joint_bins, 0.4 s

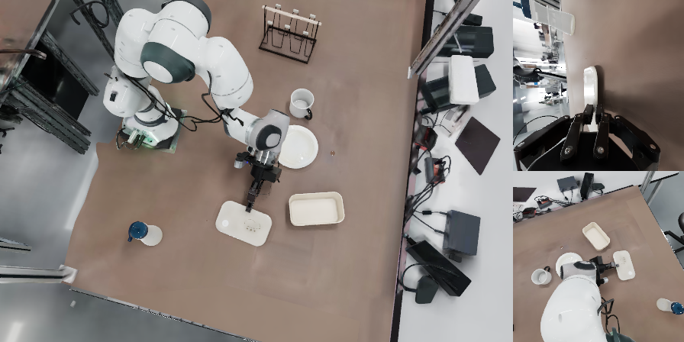R joints 0 27 -8 -133 -74 126 -114, 436 -240 34, -10 -80 -59, 8 59 -81, 4. Camera 521 -478 1229, -7 30 -95, 97 24 0

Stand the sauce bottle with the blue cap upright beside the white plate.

133 113 137 124 144 115 119 213
